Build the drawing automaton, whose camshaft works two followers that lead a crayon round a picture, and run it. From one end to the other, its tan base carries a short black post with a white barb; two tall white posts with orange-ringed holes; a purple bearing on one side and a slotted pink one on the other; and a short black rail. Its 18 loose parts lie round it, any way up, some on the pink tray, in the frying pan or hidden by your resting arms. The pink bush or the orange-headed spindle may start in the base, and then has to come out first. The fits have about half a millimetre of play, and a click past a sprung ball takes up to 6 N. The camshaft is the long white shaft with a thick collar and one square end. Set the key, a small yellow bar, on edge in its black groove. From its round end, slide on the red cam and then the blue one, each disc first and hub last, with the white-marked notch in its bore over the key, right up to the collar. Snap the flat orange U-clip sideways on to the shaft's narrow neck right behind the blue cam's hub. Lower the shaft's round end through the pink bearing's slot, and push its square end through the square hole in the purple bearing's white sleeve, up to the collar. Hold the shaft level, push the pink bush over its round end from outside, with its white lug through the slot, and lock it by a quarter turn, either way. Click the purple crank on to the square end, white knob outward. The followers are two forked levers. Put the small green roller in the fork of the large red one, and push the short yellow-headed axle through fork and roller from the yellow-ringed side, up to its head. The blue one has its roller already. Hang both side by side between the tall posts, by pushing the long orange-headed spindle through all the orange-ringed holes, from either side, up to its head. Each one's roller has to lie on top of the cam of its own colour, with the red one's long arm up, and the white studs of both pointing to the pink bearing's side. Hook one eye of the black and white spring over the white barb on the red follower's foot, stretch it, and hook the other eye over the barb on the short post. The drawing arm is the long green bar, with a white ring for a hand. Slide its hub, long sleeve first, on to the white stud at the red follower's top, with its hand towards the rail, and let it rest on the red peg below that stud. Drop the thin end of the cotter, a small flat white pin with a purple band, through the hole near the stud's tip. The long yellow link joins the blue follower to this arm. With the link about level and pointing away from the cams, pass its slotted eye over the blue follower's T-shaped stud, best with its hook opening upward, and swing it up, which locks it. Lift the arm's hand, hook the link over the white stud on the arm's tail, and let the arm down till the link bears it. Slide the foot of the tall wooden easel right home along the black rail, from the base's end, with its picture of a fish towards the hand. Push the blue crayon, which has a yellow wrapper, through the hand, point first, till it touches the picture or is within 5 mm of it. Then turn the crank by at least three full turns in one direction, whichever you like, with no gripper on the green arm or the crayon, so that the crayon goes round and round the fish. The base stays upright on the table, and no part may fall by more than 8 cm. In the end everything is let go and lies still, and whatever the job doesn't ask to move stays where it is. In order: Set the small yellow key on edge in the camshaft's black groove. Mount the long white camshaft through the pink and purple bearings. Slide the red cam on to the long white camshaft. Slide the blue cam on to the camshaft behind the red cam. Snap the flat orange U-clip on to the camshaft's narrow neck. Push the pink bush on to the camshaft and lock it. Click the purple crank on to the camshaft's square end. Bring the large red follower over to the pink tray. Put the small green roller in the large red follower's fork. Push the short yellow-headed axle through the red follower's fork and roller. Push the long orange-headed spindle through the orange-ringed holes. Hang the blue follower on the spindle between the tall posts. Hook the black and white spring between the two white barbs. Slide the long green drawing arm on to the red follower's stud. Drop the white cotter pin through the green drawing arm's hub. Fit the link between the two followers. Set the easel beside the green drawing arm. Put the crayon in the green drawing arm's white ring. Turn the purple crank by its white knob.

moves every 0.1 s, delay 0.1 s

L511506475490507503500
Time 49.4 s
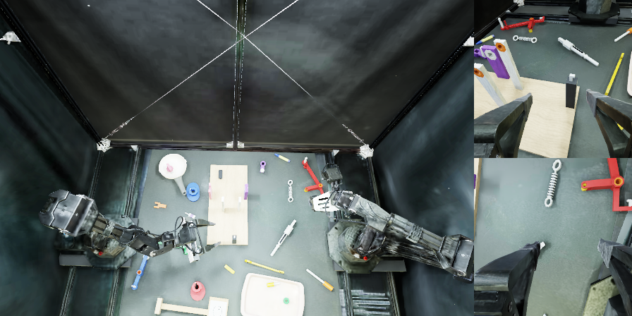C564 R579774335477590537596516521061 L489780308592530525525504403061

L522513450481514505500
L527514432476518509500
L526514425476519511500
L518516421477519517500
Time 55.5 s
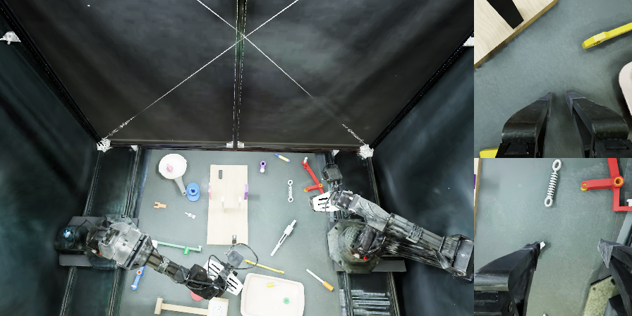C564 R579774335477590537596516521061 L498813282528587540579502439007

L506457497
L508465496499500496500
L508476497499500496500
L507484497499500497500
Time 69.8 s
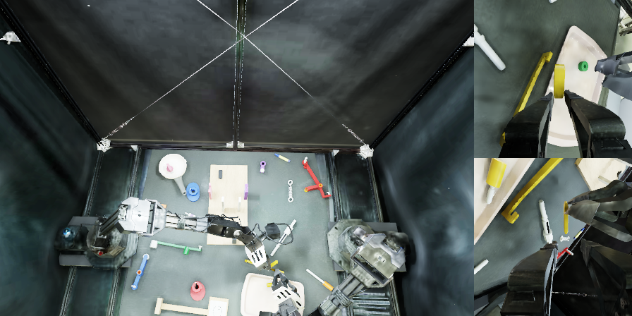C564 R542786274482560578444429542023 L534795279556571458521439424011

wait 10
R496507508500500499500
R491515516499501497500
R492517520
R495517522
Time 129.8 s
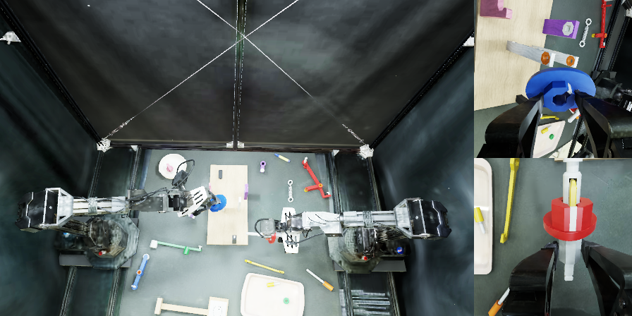C564 R543785304474597500502500600022 L487766328569568523566427516034

L522499436522539486490
L522507439521536486490
L519514446517533489490
L514516463513521492490
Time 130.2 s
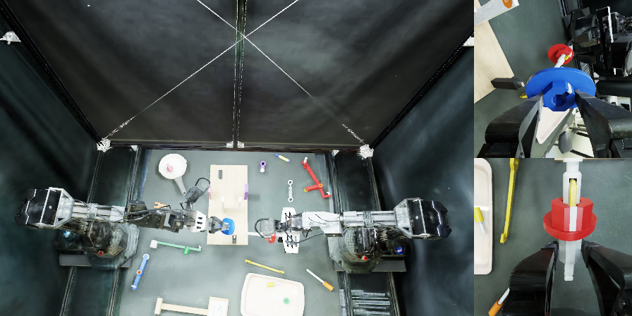C564 R543785304474597500502500600022 L496762306587549501547418468034

L516522470513516490490
L522525471515514487490
L524530486519507486490
L522532502522500486490
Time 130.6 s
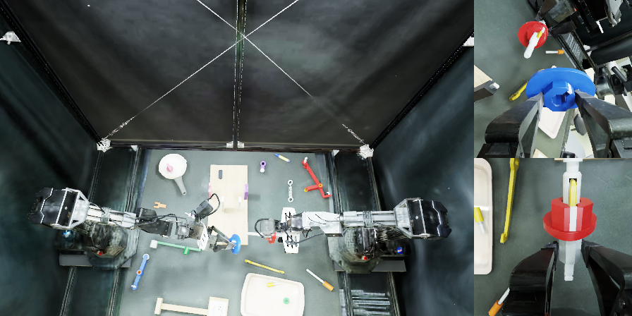C564 R543785304474597500502500600022 L503766295593536489523423441034

L513524510514496491490
L504517507505496497490
L500513504
L498513502
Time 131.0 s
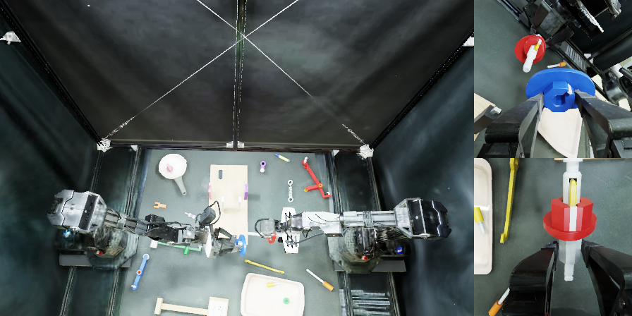C564 R543785304474597500502500600022 L508770296596526495515430430034

L498512501
L498511501
L498508500
L499505500
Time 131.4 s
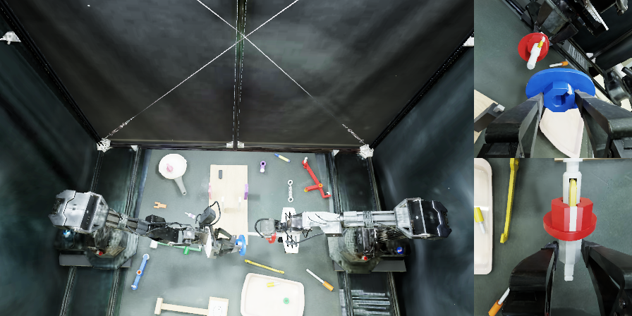C564 R543785304474597500502500600022 L508772296596527495516431430034

L499504500
hold
hold
hold
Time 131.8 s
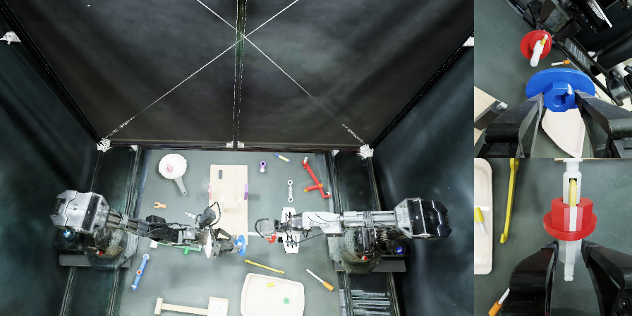C564 R543785304474597500502500600022 L507773296596527495516431430034

hold
L500500509501499499490
L500500518501498497490
L501501524500497496490
L501501529500496496490
L504501523500497497490
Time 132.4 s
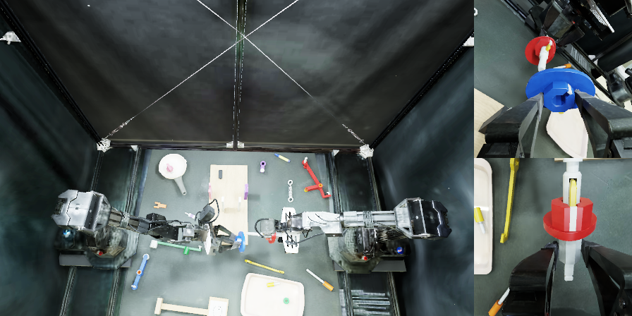C564 R543785304474597500502500600022 L507774300597524497515431429034

L506500518
L506502511
L507498508
L507495507
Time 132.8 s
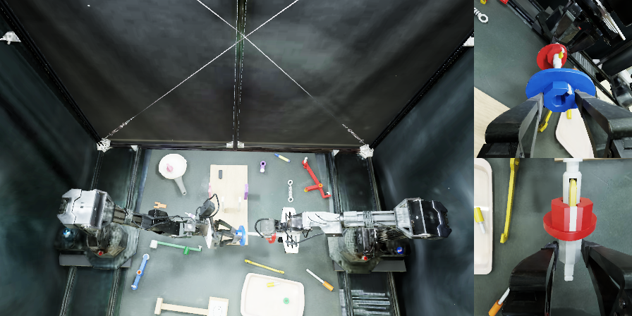C564 R543785304474597500502500600022 L508776305597524498516432429034

L506493504
L505495505
L504494504
L504494505
L504494505
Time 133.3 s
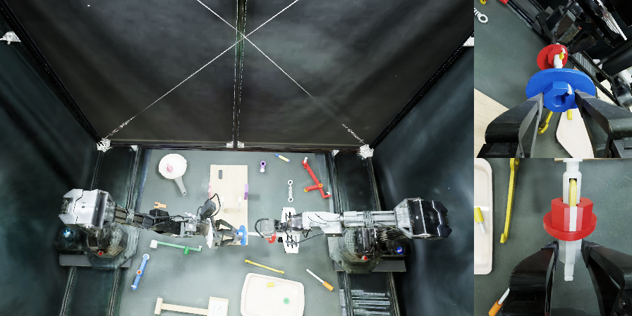C564 R543785304474597500502500600022 L509776305597524498515432429034

L503495504
L502497503
hold
hold
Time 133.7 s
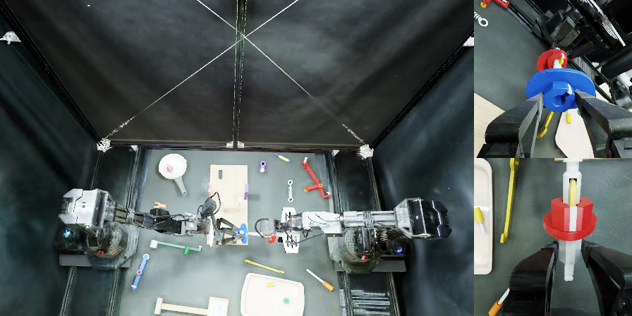C564 R543785304474597500502500600022 L510775306597523499515431429034

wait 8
L500499500
L501500500
hold
hold
L502501500
L503503500500500501490
L505502499
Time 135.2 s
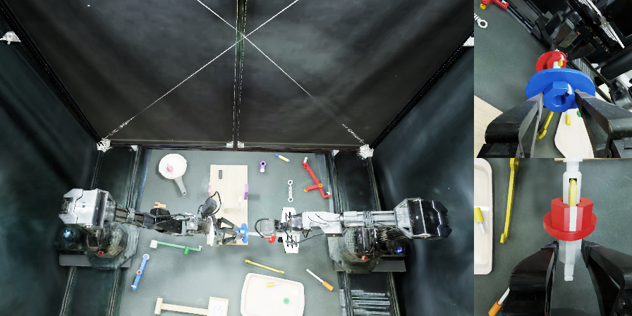C564 R543785304474597500502500600022 L510774306597522499515431429034

L506503499
L507503499
L507503499
L505502498
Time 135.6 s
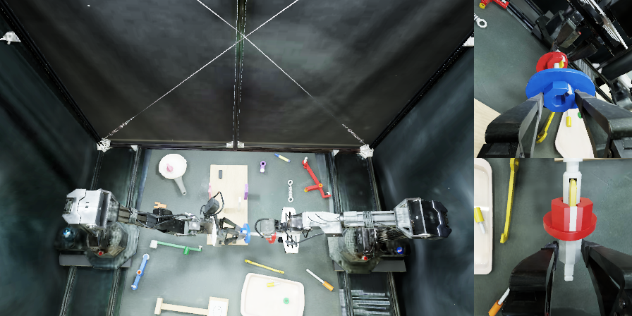C564 R543785304474597500502500600022 L512775306597523499515431429034

L503500498
hold
hold
hold
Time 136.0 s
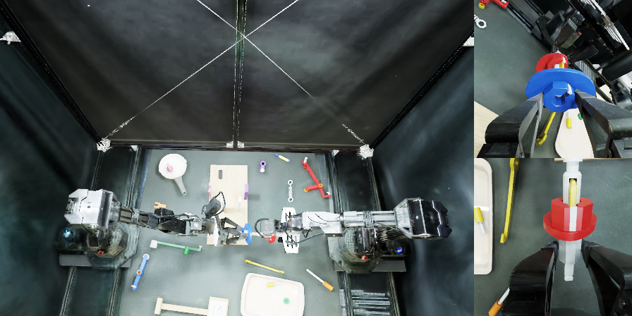C564 R543785304474597500502500600022 L513775307597523499516431430034

L500501498
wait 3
L507501500500501501490
L514503500500502502490
L517503500500502502490
L517503502
L513503502
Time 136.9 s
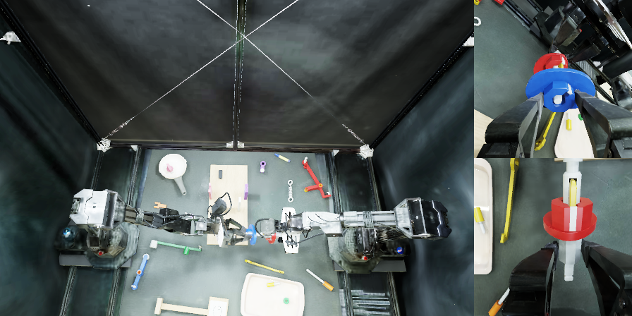C564 R543785304474597500502500600022 L518776306597525497515431429034

L509502502
L504499502
L501499501
L501499502
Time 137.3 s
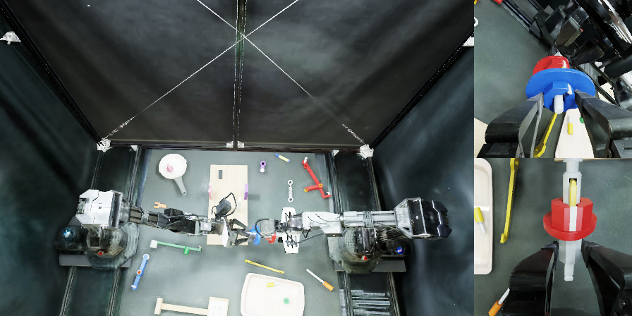C564 R543785304474597500502500600022 L521777306597525497516431429034

hold
L500499502
L500498502
L500498502
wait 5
L504500500
L507500500
L510502500
L510504499
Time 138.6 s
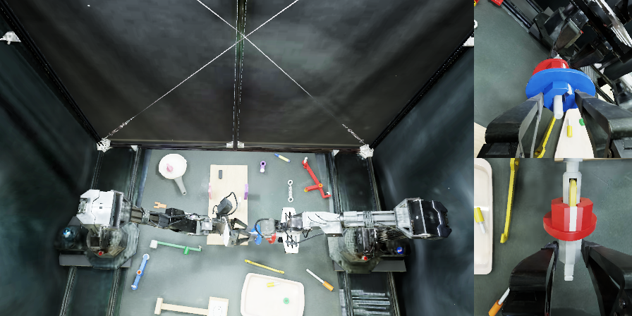C564 R543785304474597500502500600022 L522777306597525497516431429034

L511503499
L510503499
L509503499
L509502499
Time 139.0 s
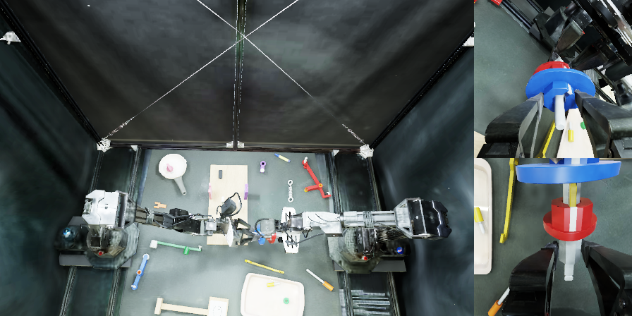C564 R543785305474597500502500600022 L525778306597525497516431429034

L506502499
L504501499
L502501499
hold
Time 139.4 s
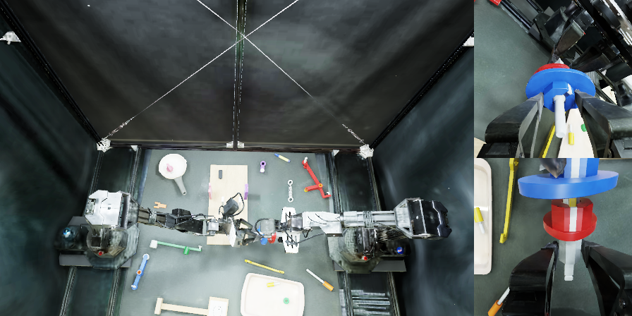C564 R543785305474597500502500600022 L527778306597525497516431429034

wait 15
L503501500
L507501500
L510502500500499501490
L510502500
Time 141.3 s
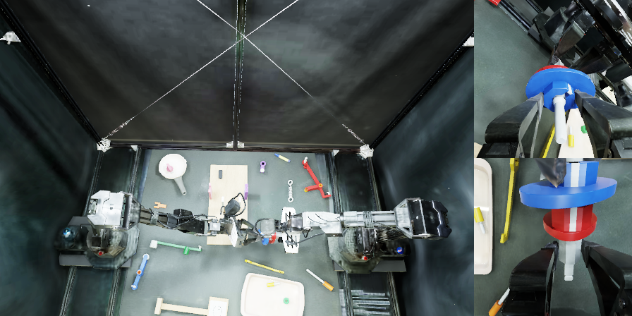C564 R543785304474597500502500600022 L529779306597525497516431430034

L506503500
L503501501
L502499500
R498500500
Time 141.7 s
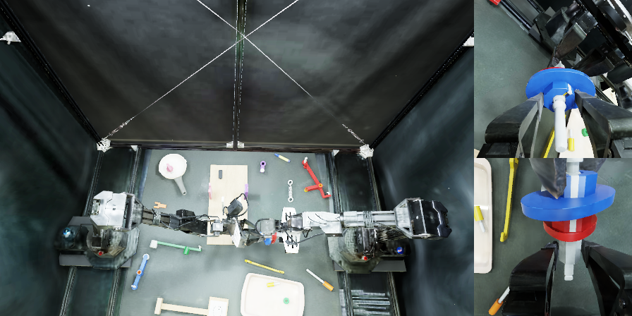C564 R544785304475597500502500600022 L531779306597526498517431430034

R498500501
R498500500
R498500500
R498500500
R498500500
R498500500
R498500500
R498500500
R498500500
R498500501
R498500500 L501500500500500500514
R498500500 L500500500500500500508
R498500501 L491498501500500500506
L483494501
L470492500
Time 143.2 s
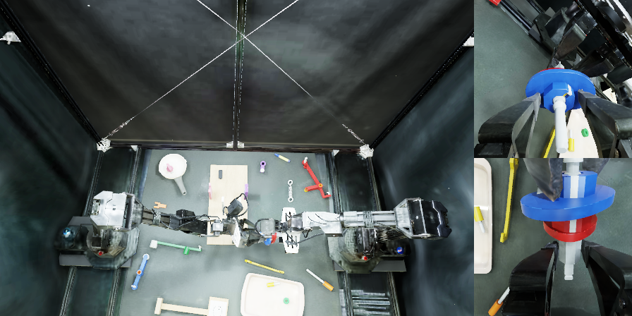C564 R543785304474597500502500600022 L530779306597526498517431430042

L462489501
L471492501
L484496500
L492500502
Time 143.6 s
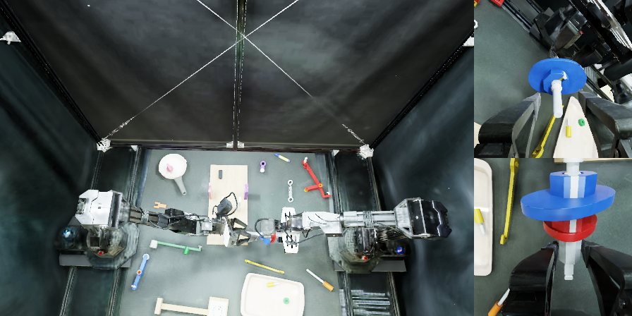C564 R543785304473596500502500600022 L522776306597525498516431430042

L494502501
L494501501
L494502502
L496500502
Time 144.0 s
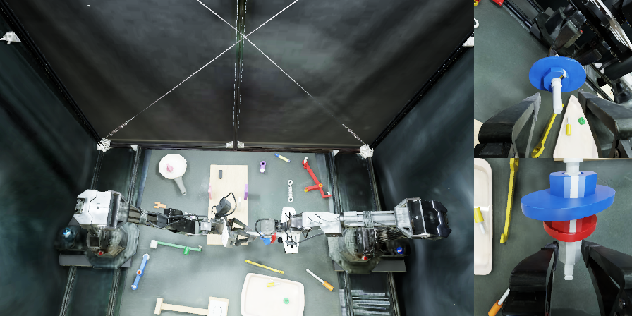C564 R543785304474597500502500600022 L521776306597526498517431429042

L498500501
hold
hold
hold
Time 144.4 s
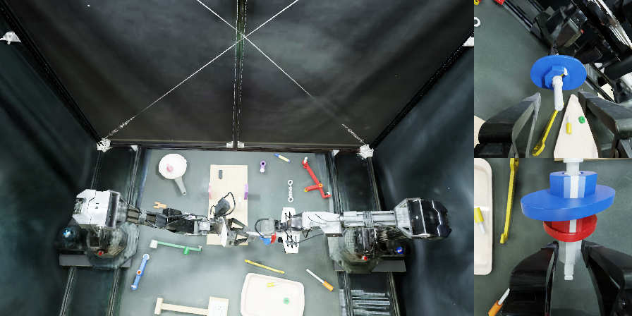C564 R543785304474597500502500600022 L520776306597526498517431430042

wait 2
L476496504502500502490
L452493508504499504490
L442498516509499508494
L443508523513499513500
L449523533519499519500
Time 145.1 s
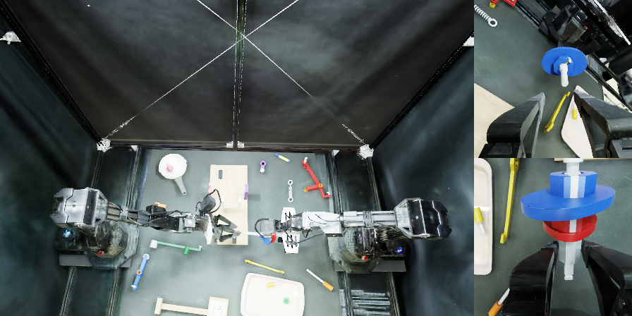C564 R543785304474597500502500600022 L505774310595531500521437426032

L453532540522500524500
L454540545524502530500
L453543549525504534500
L447542546523508538500
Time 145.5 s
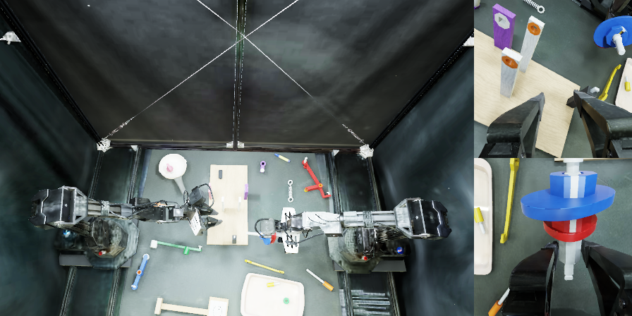C564 R543785304474597500502500600022 L488783324583555511534467412032

L441541543520511540500
L436533534512514539500
L433527529507514538500
L429520520502516537500
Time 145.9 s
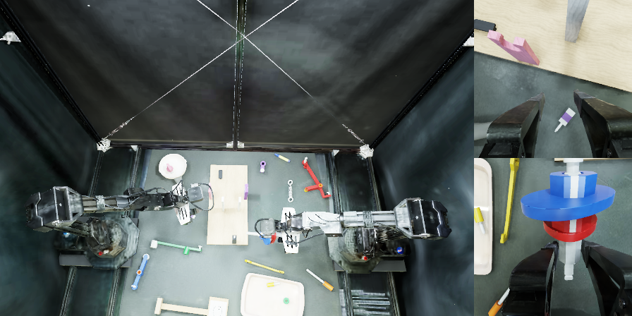C564 R543785304474597500502500600022 L466796339551584518525506403032

L426515514498519537500
L424507505492522536500
L423502498488523534500
L450500496490515522500
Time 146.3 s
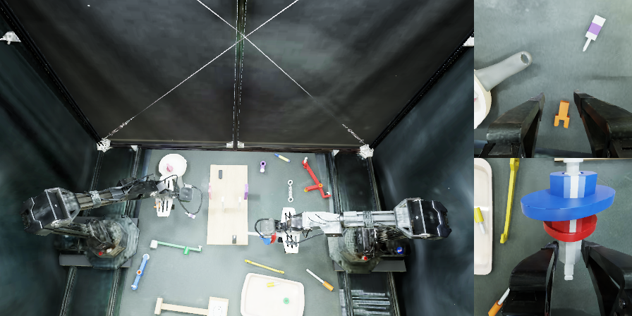C564 R543785304474597500502500600022 L438801343513599507494508401032

L479499497494505510500
L498499499498501503500
hold
L503500500
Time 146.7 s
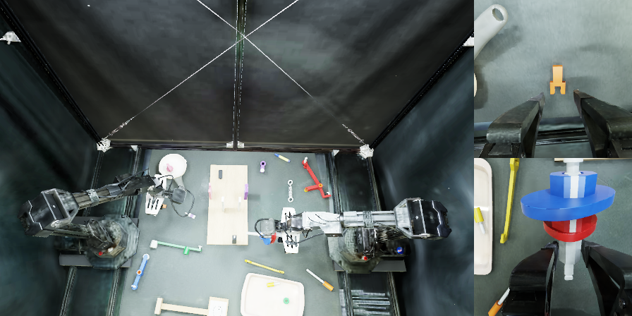C564 R543785304474597500502500600022 L429801342501600501486501401032

L503500500
L502502500
L501502499
hold
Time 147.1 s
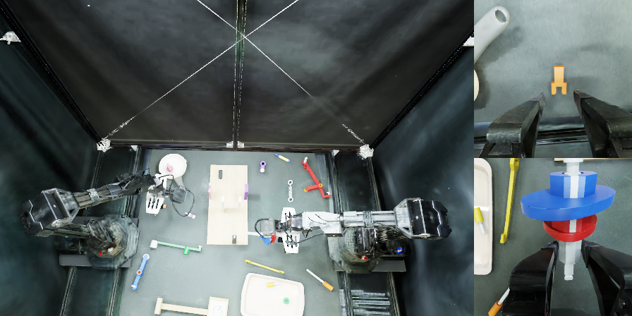C564 R543785304474597500502500600022 L429801343500600501486501401032

hold
hold
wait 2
L500514499
L500528498499501499500
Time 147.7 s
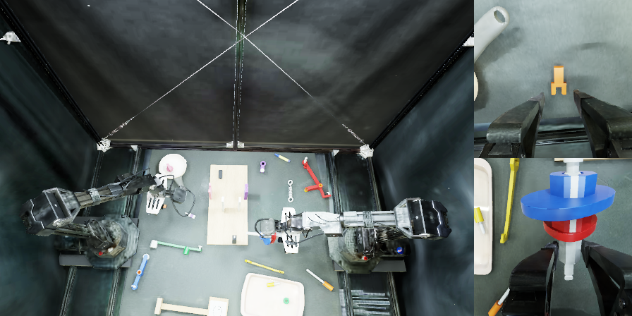C564 R543785304474597500502500600022 L430801343500600501485501401032

L498533497
L496531496
L496522497
L495516498
